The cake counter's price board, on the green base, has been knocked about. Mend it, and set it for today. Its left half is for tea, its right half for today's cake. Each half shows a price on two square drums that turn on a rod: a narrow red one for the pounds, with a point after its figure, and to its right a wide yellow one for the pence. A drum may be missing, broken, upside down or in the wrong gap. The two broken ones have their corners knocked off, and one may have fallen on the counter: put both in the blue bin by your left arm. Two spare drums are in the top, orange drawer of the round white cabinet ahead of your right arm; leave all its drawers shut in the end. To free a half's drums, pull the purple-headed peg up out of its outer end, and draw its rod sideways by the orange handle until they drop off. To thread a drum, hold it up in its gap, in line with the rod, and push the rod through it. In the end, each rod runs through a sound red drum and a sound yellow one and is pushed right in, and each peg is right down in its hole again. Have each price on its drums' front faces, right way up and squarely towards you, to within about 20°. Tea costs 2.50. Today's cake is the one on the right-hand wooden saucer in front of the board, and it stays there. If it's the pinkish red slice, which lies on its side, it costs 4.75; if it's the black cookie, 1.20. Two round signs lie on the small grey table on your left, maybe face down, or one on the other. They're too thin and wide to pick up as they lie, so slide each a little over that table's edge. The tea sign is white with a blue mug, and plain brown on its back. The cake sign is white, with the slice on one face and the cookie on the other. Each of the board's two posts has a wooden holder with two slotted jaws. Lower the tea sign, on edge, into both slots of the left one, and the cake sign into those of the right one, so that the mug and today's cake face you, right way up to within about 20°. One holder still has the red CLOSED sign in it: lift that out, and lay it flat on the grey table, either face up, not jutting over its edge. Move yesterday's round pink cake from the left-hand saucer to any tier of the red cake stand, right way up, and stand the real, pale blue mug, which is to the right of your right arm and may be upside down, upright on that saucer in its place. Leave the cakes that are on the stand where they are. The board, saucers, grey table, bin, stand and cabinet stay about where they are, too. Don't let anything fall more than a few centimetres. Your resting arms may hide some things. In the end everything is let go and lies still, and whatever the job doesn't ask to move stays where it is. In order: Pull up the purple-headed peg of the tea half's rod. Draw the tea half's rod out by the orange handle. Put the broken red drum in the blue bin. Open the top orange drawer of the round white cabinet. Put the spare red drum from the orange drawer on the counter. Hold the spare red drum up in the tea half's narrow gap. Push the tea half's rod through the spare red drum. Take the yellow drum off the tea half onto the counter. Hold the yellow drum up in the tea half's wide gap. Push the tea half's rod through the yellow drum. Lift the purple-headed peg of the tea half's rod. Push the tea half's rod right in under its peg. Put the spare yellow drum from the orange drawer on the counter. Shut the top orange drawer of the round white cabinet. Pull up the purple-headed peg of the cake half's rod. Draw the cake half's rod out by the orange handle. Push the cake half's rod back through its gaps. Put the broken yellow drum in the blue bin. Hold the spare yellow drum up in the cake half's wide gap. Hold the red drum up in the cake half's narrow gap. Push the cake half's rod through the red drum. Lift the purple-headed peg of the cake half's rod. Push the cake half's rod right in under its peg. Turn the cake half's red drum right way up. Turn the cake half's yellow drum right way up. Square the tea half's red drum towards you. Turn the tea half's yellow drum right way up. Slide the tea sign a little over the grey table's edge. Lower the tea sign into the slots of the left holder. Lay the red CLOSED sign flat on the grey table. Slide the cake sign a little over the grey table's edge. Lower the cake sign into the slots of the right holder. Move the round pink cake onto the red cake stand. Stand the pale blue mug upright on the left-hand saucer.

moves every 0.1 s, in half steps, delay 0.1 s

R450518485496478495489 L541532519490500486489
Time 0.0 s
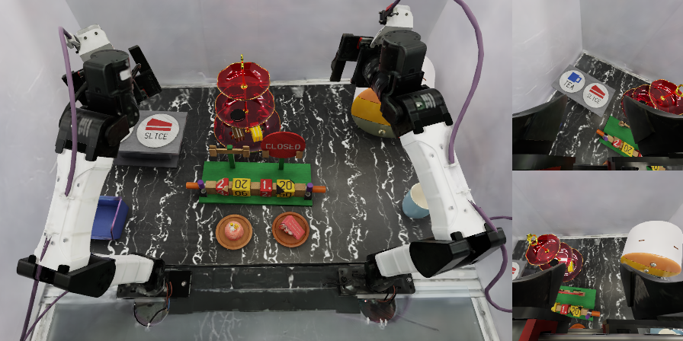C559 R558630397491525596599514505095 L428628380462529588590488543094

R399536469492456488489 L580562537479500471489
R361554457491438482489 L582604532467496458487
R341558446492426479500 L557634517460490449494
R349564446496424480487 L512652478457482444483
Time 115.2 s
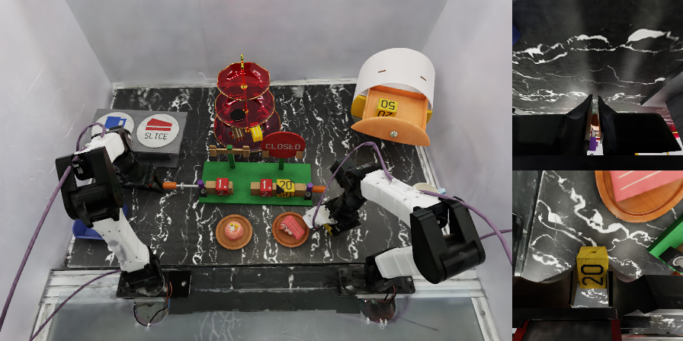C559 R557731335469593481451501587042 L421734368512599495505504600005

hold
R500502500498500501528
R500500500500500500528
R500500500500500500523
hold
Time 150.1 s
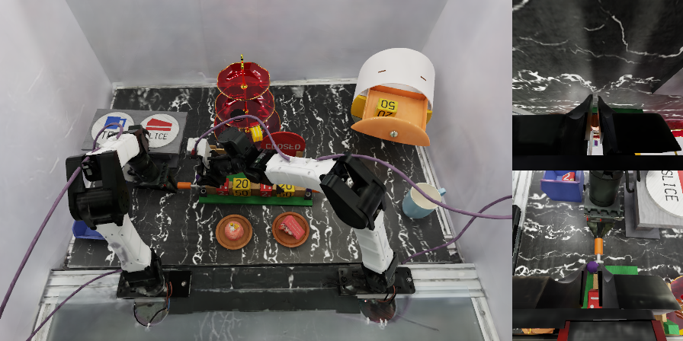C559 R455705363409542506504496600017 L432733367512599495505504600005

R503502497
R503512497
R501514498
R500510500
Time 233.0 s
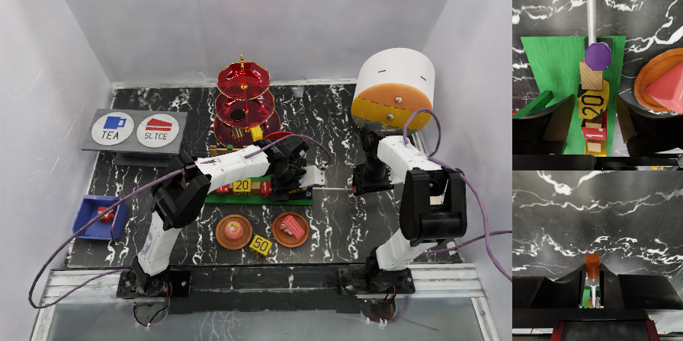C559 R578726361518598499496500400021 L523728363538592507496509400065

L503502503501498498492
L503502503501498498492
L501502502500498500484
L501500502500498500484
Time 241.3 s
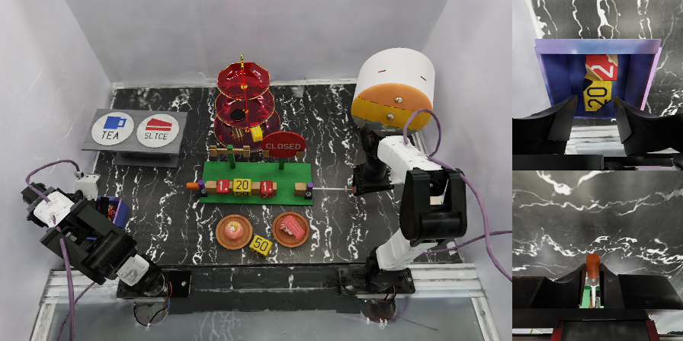C559 R578726361518598499496499400021 L382727336502591541600501494058

L501508498
hold
hold
hold
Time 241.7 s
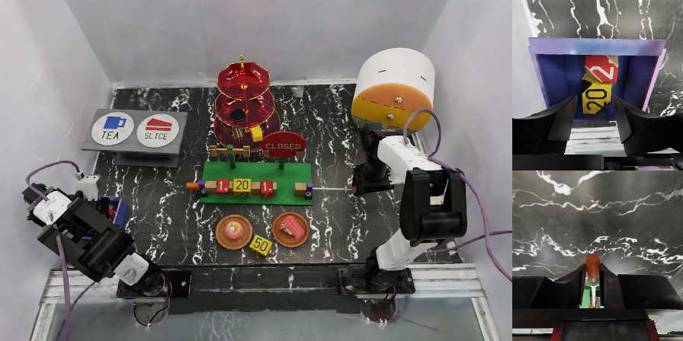C559 R578726361518598499496499400021 L383728336503591540600499495058

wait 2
L500474500
L500450500
L500420500
L496396501
L499378498
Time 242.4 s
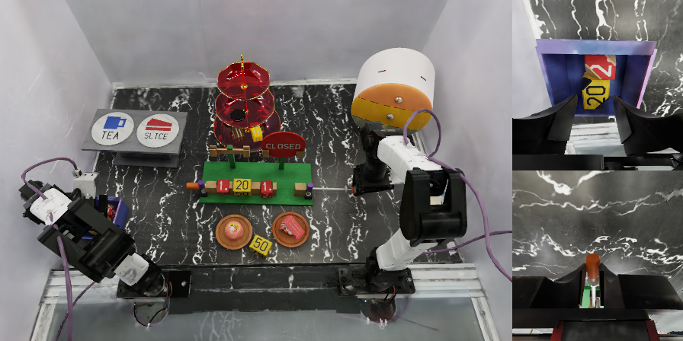C559 R578726361518598499496499400021 L382721337503591541600499495058

L506376492
L569398480497534497500
L627424471495566497500
L678446461495594497500
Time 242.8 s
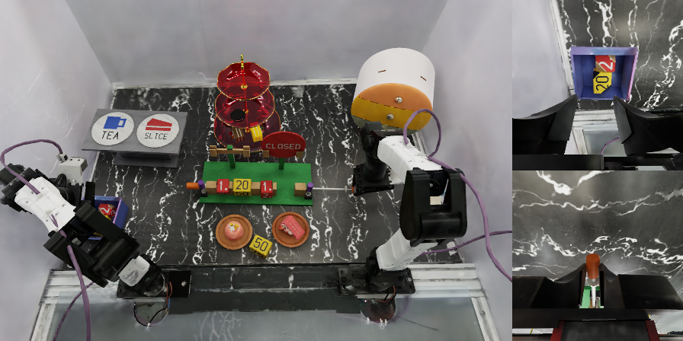C559 R578726361518598499496499400021 L385706338504591541599502486058

L698454457494608495500
L699476453494612493500
L696490449491612492500
L691504449491610490505
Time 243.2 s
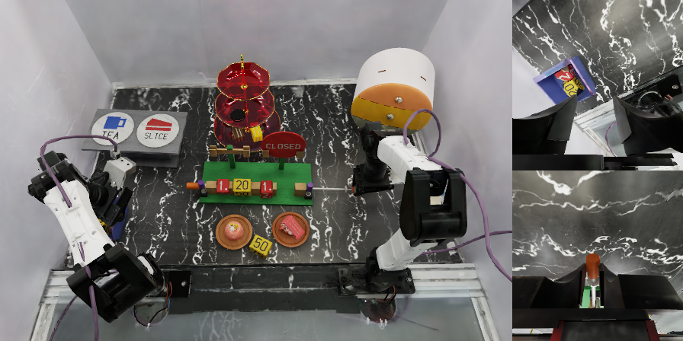C559 R578726361518598499496499400021 L414700335522592533575505435058

L685508448491608492505
L679514450492602494500
L672516452490596495500
L665518458491586496500
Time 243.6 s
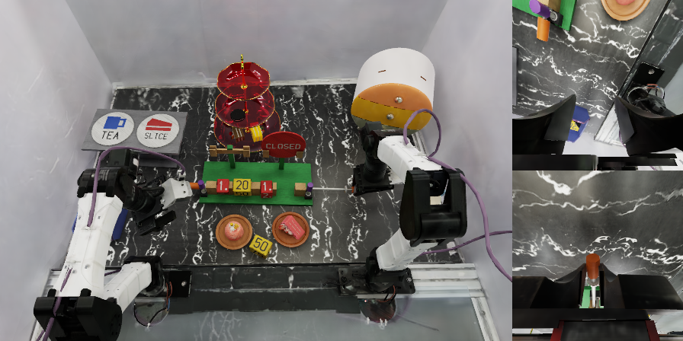C559 R578726361518598499496499400021 L444701328538592508518501402063

L659520473496580499500
L660528483499570498500
L662532492501562498500
L665534502508548493500
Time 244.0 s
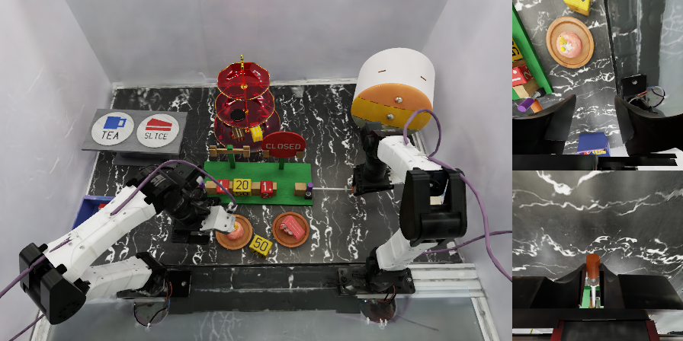C559 R578726361518598499496499400021 L468708319533593482471492405063

L673530506511538488500
L678536509513526486500
L679542506511520486500
L629526513511508486500
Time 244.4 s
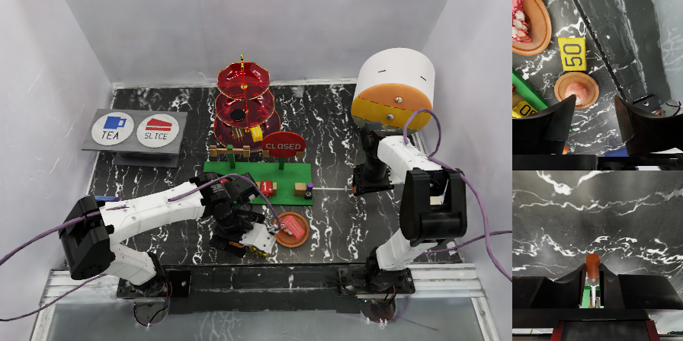C559 R578726361518598499496499400021 L492718316528593475451492413063

L580502518511500486500
L538482522511496486500
L523474522509496489500
L518476520508496491500
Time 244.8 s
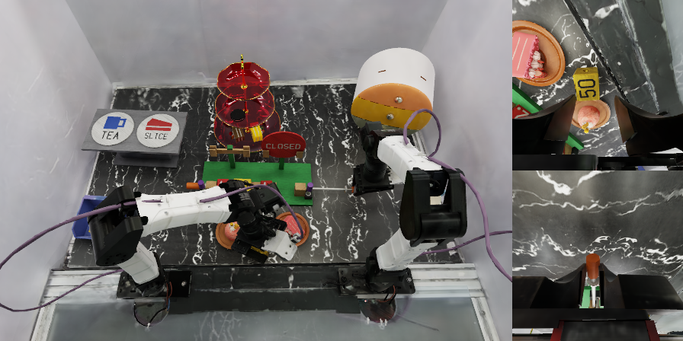C559 R578726361518598499496499400021 L500721316530592476449494414063

L516476518508496491500
L513478517506498492500
L508484512505498494500
L502488508
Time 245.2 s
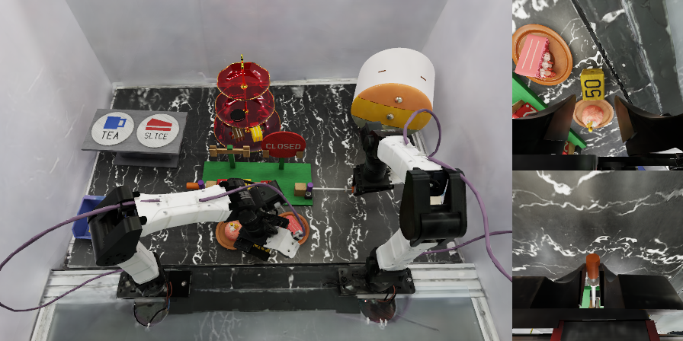C559 R578726361518598499496499400021 L502719318532592479450497413063

L501492502
L500496500
hold
hold
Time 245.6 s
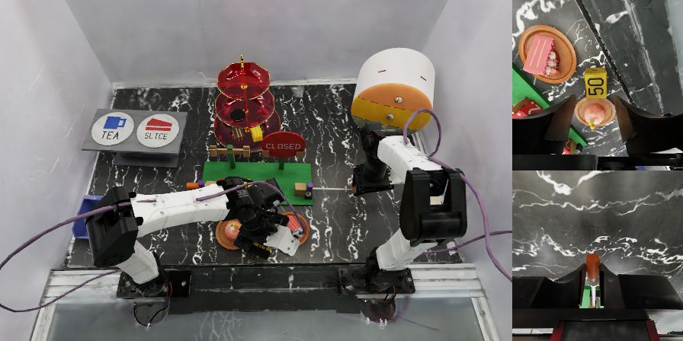C559 R578726361518598499496499400021 L502718319534592480450499413063

hold
L503524497500496500500
L505540496500494500500
L505548496499492502500
L498556492497494505500
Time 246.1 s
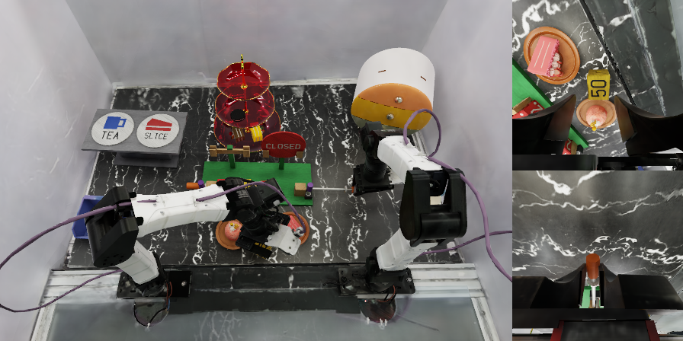C559 R578726361518598499496499400021 L504719319536591482452501412063

L498558492498496507500
L495562491496498507500
L491560490496500509500
L490554488496500507500
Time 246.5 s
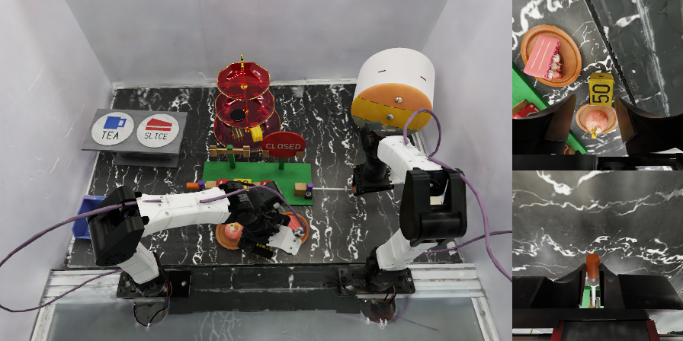C559 R578726361518598499496499400021 L505724320537591483454502411063

L490550488496500507500
L488550489496500507500
L488552489496500509500
L486550487496502509500
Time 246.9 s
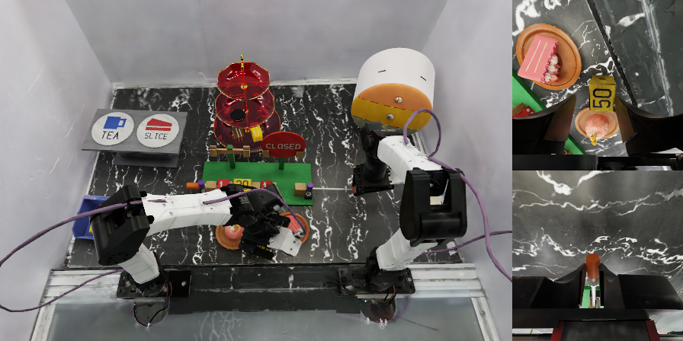C559 R578726361518598499496499400021 L505726320538591483455503411063

L486542487496502509500
L485536485496502509500
L485534485495502510500
L485534485495502510500
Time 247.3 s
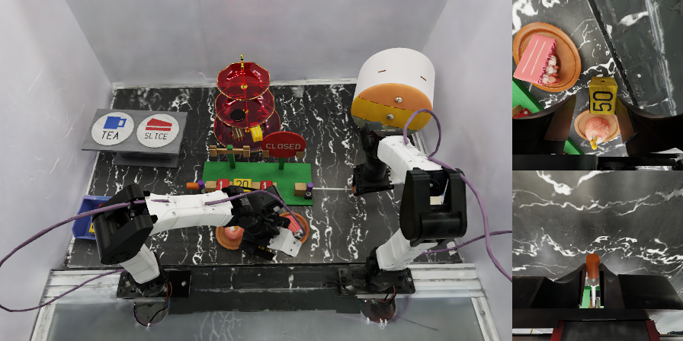C559 R578726361518598499496499400021 L505727320538591484455503411063

L485534485495502510492
L485530485496502509492
L490518488497502505484
L496504495498500501484
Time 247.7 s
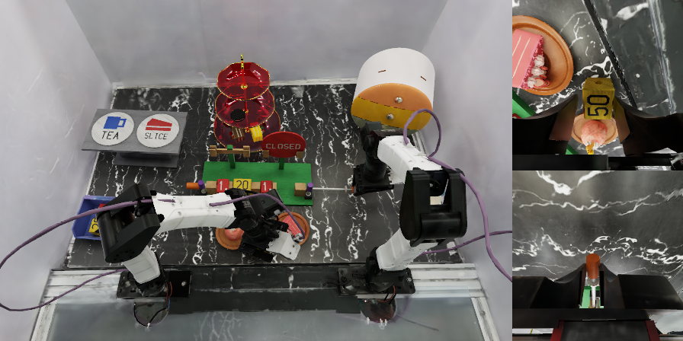C559 R578726361518598499496499400021 L503732318534592481454499411053

L501498502500498500484
L501498502500498500484
L500498500500500500484
L501498502500500500492
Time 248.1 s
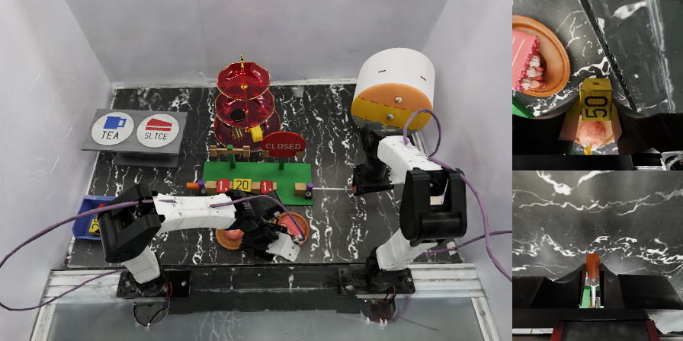C559 R578726361518598499496499400021 L503732318534592481454499411042

L501498502500500500492
L500498500500500500492
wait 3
L500476500
L500454500
L499426496
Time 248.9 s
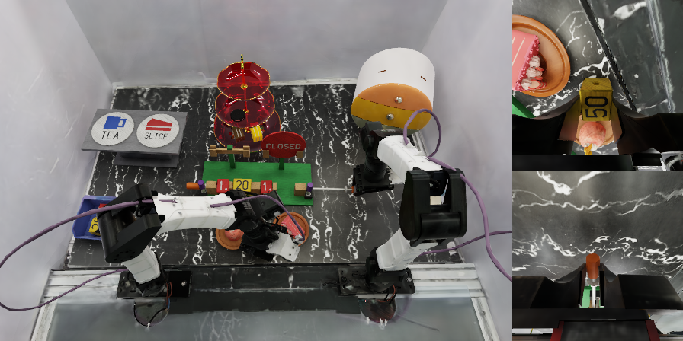C559 R578726361518598499496499400021 L503731318533592481454498411042

L502404493501498498490
L495398483504494493490
L486402473504490493490
L477424479507482494490
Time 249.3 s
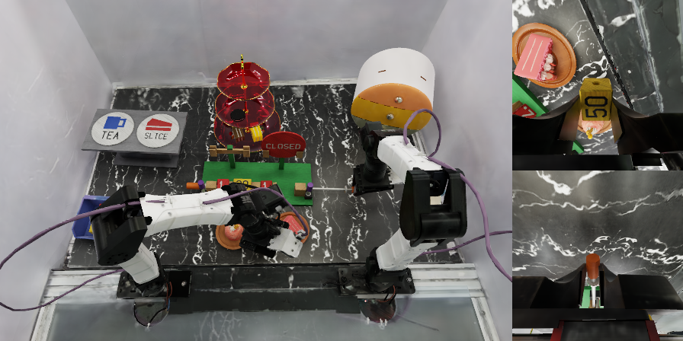C559 R578726361518598499496499400021 L503720317536592482456500410042

L478438496508476493490
L489454547512468490490
L496462587514466490490
L513468630515464487490
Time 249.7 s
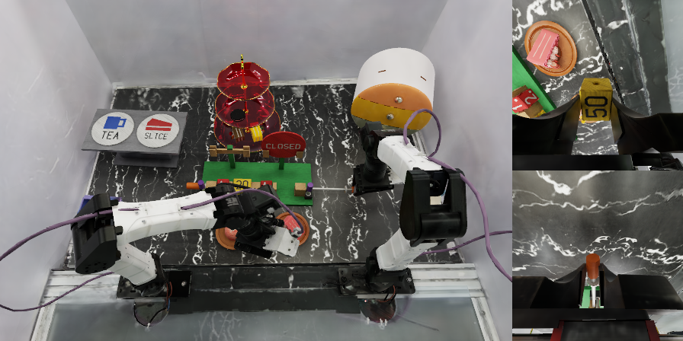C559 R578726361518598499496499400021 L501714318539591489466504406042

L533464657518464484490
L566464664518468484490
L586468660520472484490
L599474648518478484490
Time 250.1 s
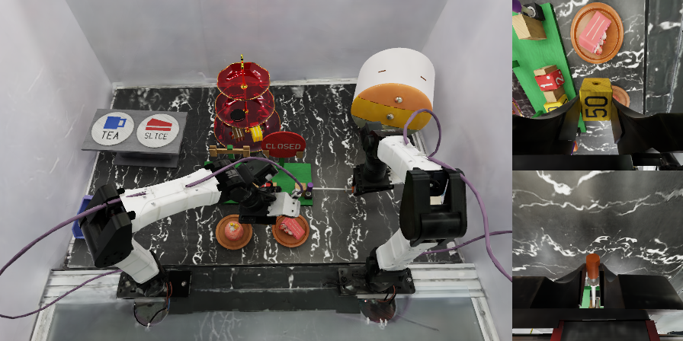C559 R578726361518598499496499400021 L506711341543590502486510401042

L600478638517478487490
L586488617514482490490
L573498600510482493490
L544514566506488498490
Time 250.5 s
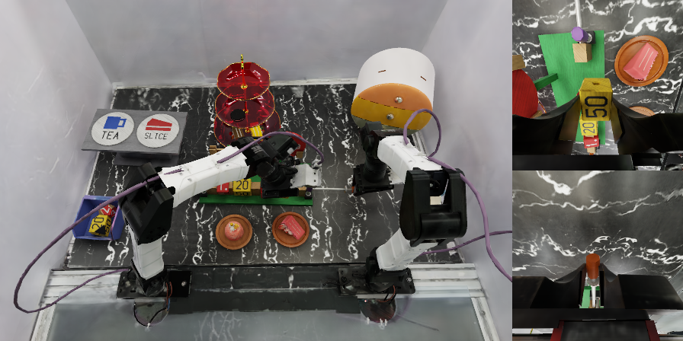C559 R578726361518598499496499400021 L520712358545589510494514401042

L525522545502492501490
L512512528
L509496522503496497490
L509482522505496494490
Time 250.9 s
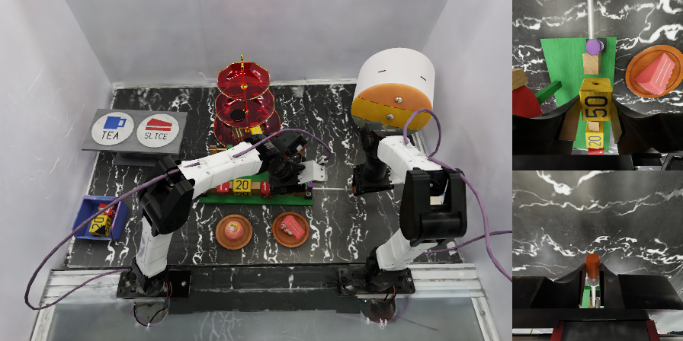C559 R578726361518598499496499400021 L522717361542590509496512401042

L506482521507496494490
L506482521505496496490
L506484519505496496490
L505484517505496496490
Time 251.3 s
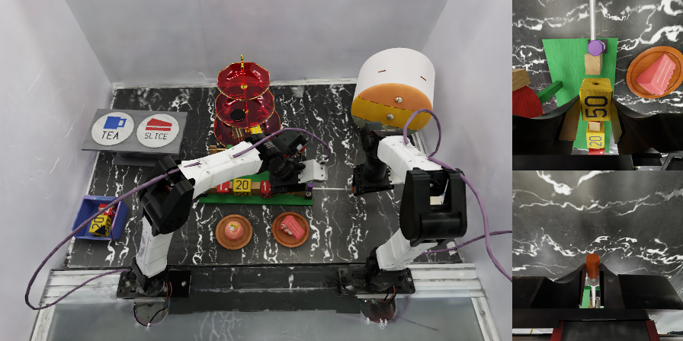C559 R578726361518598499496499400021 L523716362543590511497514401042

L501492512
L501498504
hold
hold
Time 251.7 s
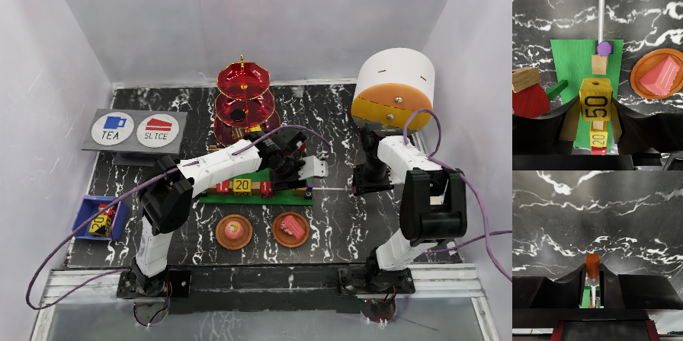C559 R578726361518598499496499400021 L522715363543589512498515401042

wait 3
L504500499
L505502496
L503510497498502501490
L503516497
L503520497
L503524497497502503490
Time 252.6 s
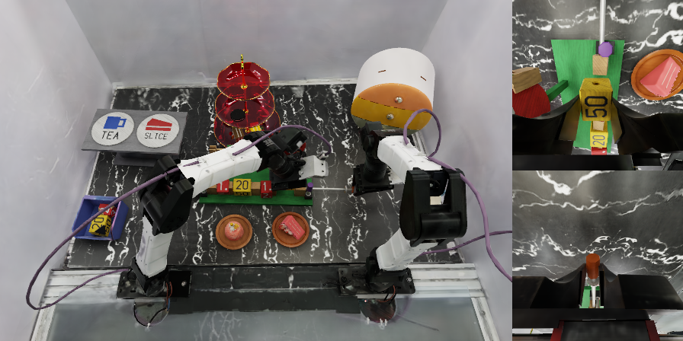C559 R578726361518598499496499400021 L523716364543589513498515401042

L503524495495502506490
L500524494495502506490
L500524494495502506490
L500522494495502506490
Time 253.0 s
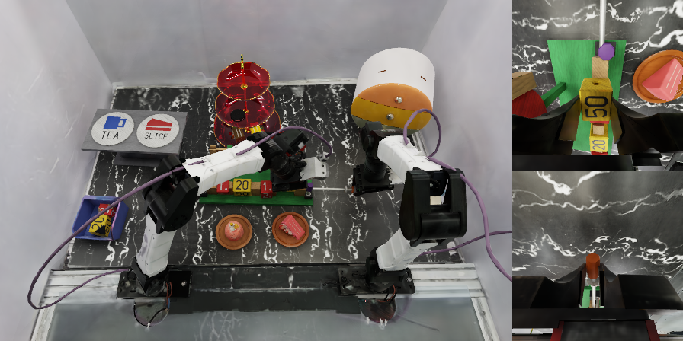C559 R578726361518598499496499400021 L523719364542590511498513401042

L500520494495502504490
L500522494495502504490
L500522492495502504490
L500520492495502504490
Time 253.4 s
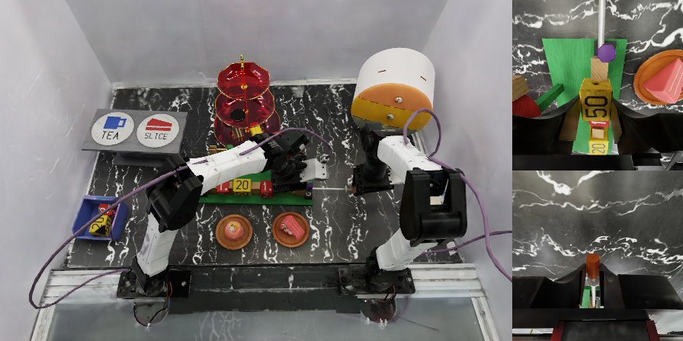C559 R578726361518598499496499400021 L523721364540591510498512401042

L500522494495502504490
L502524493495502504490
L502522493495502504490
L502516493
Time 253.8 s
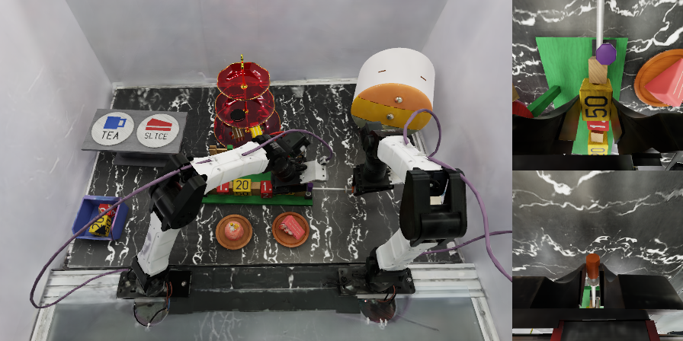C559 R578726361518598499496499400021 L523725364538592509498511401042

L502508493
L502502493
L503502495
L502502493
L502502493
L500504494
L500504494
L500504494
L500502494
L500502494
L499500496
L499500496
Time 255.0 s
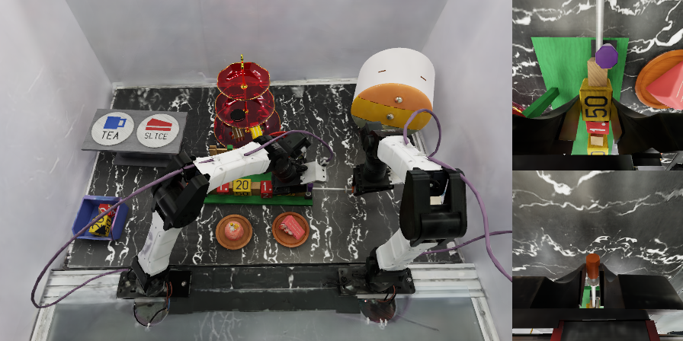C559 R578726361518598499496499400021 L523725364538592508498510401042

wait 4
L499504496
L499506496
L499506496
L497506497
L498506499
L498506499
L497506497
L498506499
L498506499
L498506499
L498506499
L498506499
L498504499
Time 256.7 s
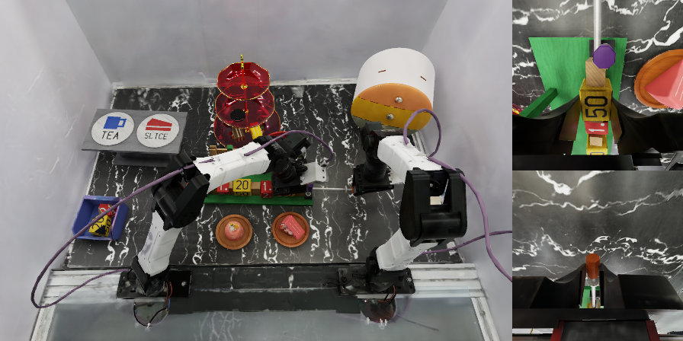C559 R578726361518598499496499400021 L523726363537592507498509400042

hold
hold
hold
hold
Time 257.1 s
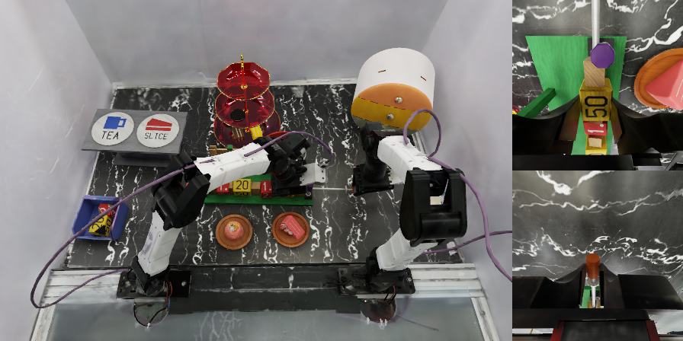C559 R578726361518598499496499400021 L523726363538592507498509400042

R494500502
R488500501
R484500501
R480500502502498499490
R476500503
R476500503
R476500503
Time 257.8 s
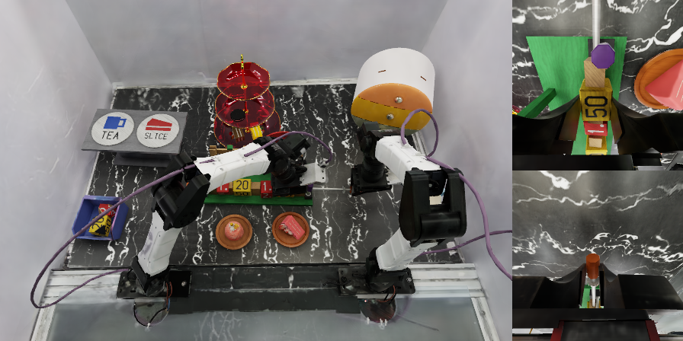C559 R577726361519598499496500400021 L523726363538592507498509400042

R471500502
R470500503
R464500504503498503490
R457500504504498507490
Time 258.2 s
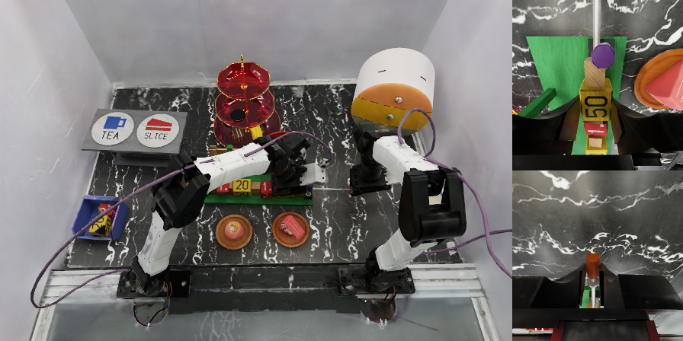C559 R577726360523597499496500400021 L523726363538592507498509400042

R454500505503498510490
R500500500500500500490
R500500500500500500490
hold
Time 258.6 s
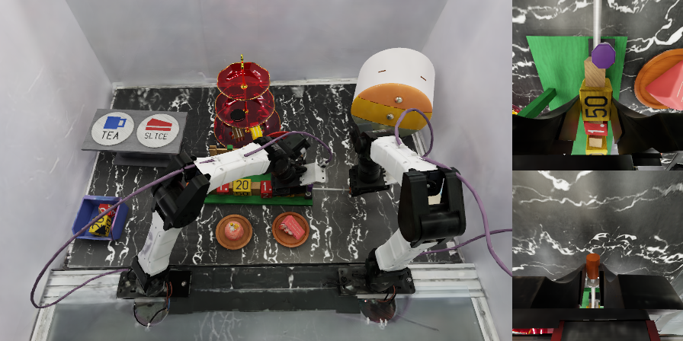C559 R577726360525597499495500400020 L523726363538592508498509400042

R496500501
R501500504500498508490 L500496500
R506500507501498516490 L499496498
R504500505501496516490 L501496498
R500500506500496513490 L499496498
R495500506502494506490 L499496498
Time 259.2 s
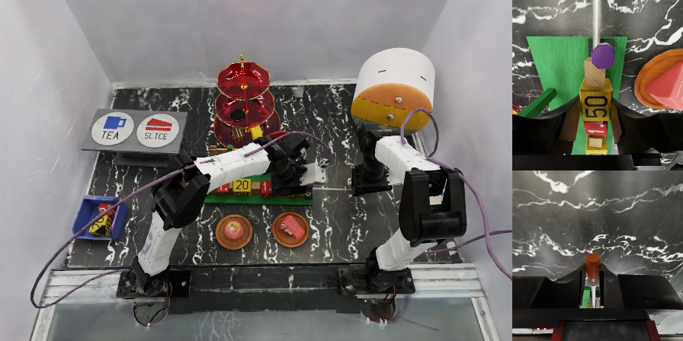C559 R578726360519598498494499400020 L523726363538592507497509400042

R495500506501496504490 L500496500
R493500506501496504490 L498496501
R493500506501496504490 L500496500
R493500504 L500496500
R495500504 L500496500
